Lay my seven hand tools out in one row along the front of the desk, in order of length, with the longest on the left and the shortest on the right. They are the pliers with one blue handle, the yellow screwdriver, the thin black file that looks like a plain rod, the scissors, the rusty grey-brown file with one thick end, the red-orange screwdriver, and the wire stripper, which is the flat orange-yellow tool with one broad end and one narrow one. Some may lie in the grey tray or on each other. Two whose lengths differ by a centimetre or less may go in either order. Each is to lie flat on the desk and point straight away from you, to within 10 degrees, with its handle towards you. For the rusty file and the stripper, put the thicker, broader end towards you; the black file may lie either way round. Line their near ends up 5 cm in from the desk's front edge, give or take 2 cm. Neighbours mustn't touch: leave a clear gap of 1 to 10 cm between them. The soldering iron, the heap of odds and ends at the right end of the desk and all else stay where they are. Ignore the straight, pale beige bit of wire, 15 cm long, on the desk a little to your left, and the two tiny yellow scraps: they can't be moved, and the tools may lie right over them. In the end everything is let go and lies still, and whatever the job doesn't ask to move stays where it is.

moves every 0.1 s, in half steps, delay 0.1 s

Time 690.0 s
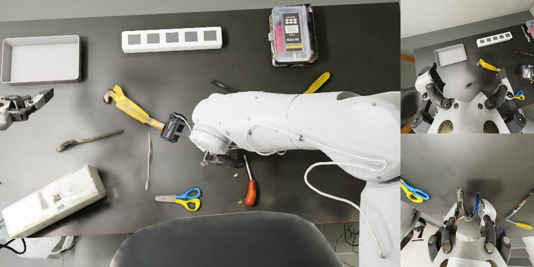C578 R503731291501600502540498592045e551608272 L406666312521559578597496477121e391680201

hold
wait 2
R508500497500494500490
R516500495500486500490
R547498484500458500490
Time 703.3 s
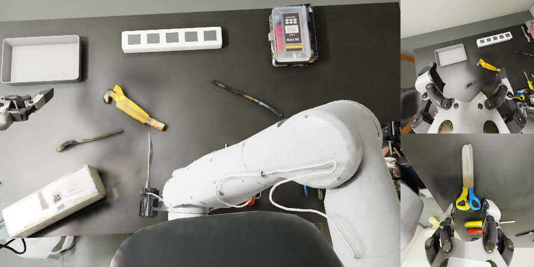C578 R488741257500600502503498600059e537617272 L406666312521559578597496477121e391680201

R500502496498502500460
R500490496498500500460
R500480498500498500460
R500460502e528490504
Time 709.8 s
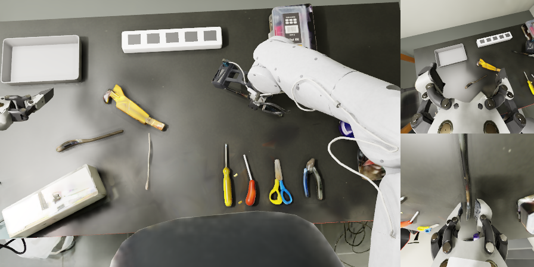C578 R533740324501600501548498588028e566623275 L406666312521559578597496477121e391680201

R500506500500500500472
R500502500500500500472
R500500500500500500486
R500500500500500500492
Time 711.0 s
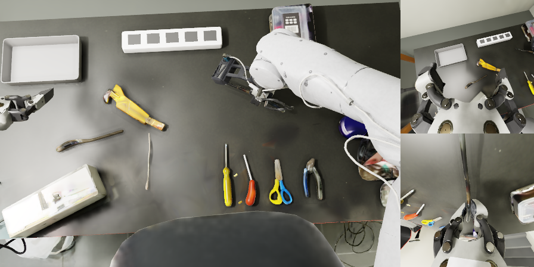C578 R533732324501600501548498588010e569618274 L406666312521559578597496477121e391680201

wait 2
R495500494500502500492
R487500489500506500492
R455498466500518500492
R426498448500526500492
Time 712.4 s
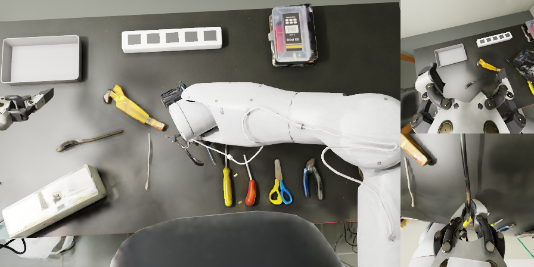C578 R490731292503600502591497542010e553626275 L406666312521559578597496477121e391680201

R392502419498534502492
R392502419498534502491
R407500434502528500492
R414500445504528498491e393468463
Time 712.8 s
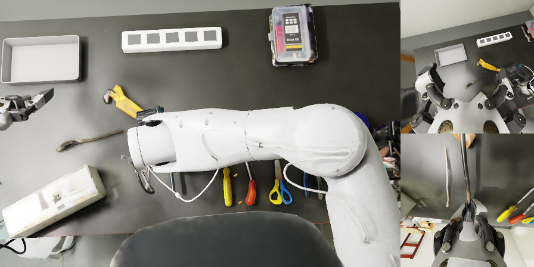C578 R470732276501600498599499516010e538629273 L406666312521559578597496477121e391680201

R445522463504516496492e422492470
R473540488506504498492
R492540495
R496530494
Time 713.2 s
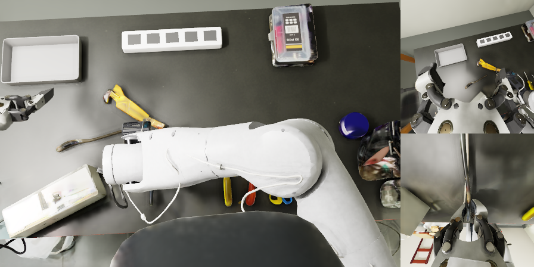C578 R462738271502600500600498508010e526628268 L406666312521559578597496477121e391680201

R498518500e483498491
R500512500e483492491
R502504504502500498514
R500500502500500498513
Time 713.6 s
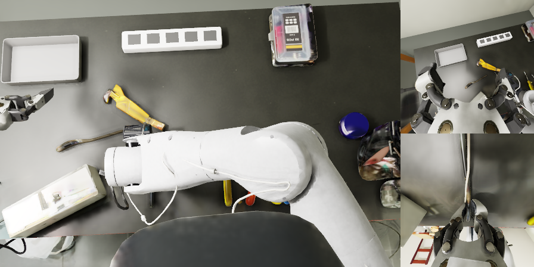C578 R462740270502600500600498508010e524629267 L406666312521559578597496477121e391680201

R500500502500500500509
hold
hold
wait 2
R500492500 L504506500498502504460
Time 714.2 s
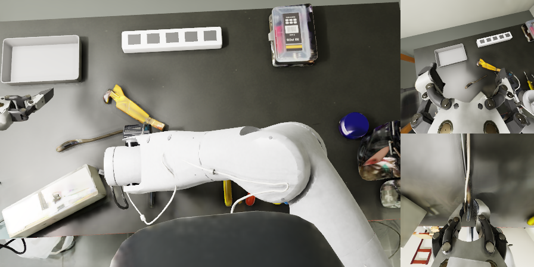C578 R462740271502600500600498508020e524628267 L406666312521559578597496477121e390679202

R500482500 L508514501493502507460
R508446505 L524540504482514527460e441442513
R515416507 L538562507470526544472e419412534
R550394522 L546580506461544555484
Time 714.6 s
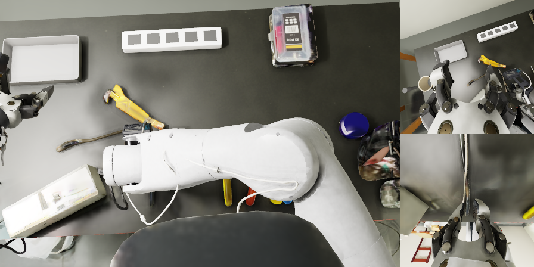C578 R464731270502600499600498508020e529620268 L411674313516571568594510467067e384672207

R584386531e580380504 L550584508459556559494
R613386541e599372492 L551582512461568555500e495444606
R627390548 L555578514462576549500e503436609
R631422549 L547580512458578543500
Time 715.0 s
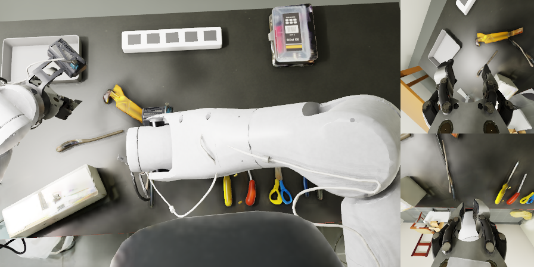C578 R485709276502600499600498509020e545600268 L423692315509593537557525422061e381659226

R629452545 L549578512457582537500
R631480539e591450471 L549578514462580529500
R629492539e579458466 L547578516464578523500
R635496541 L549580514477576514500
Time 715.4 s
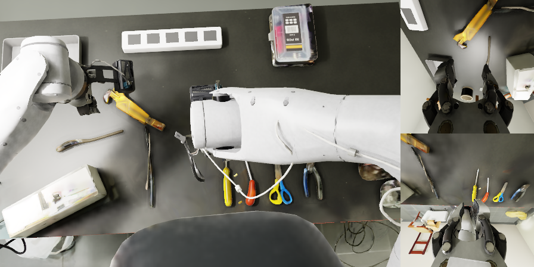C578 R511703285502600500600498509020e566589263 L436709317503600505498505400061e389645246

R631496539 L539582515487582513500e609292611
R629498537 L521588514493590515500e627332595
R629498537 L505596512495600518500e626392578
R629498537 L483576511495586518500e610422559
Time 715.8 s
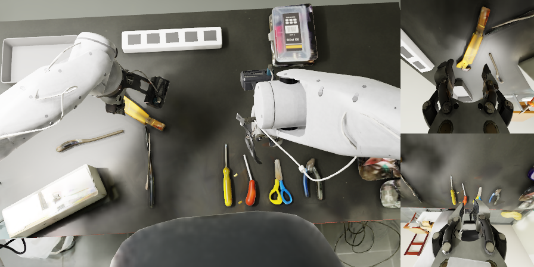C578 R537703293502600500600498510020e581587257 L450721319505600503464505407061e401628260

R629498539e579514466 L476556504493570515500e593442544
R631498541e579520466 L472532500493548515500e572454530
R627500538 L474510502497524512500e547466516
R620498536 L486500505500504506500
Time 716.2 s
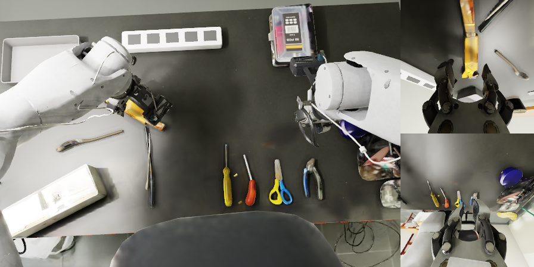C578 R564703300502600500600498510020e594588251 L447729319499600500438499422061e412621266

R610498533 L494498502
R572498522e535520485
R541500511e527518490 Le524476506
R512500505 Le524476506
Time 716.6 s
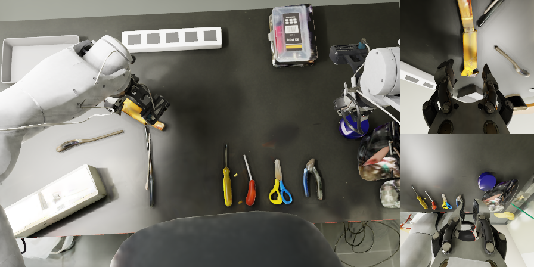C578 R579703305502600500600498508020e601591247 L448729319499600499438499421061e415619266

L494498504
hold
hold
hold
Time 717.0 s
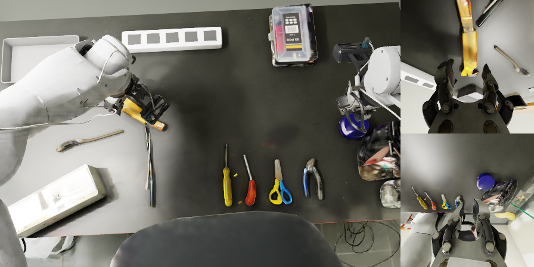C578 R580703305502600500600498508020e602591247 L447729319498600499438498422061e417617267

hold
hold
hold
hold
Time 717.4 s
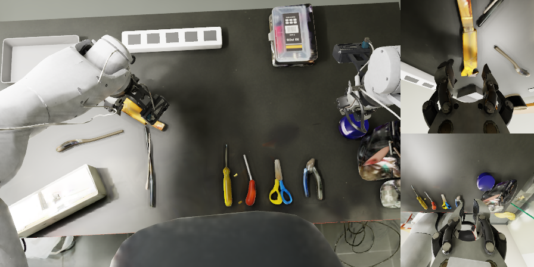C578 R580703305502600500600498508020e602592247 L447728319498600499438498422061e417616267

hold
L503500488
L504500476502498498500
L501524482
L500546494e523520508
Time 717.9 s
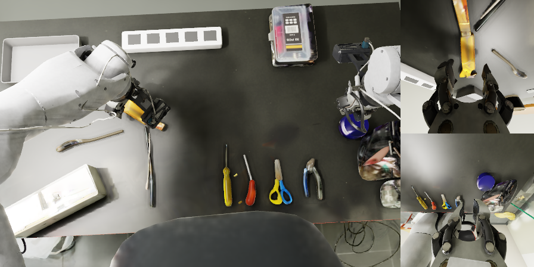C578 R580703305502600500600498508020e602592247 L447730317499600501439500421061e417616267

L500544496e531518511
L494528496
L496516498
L498512498
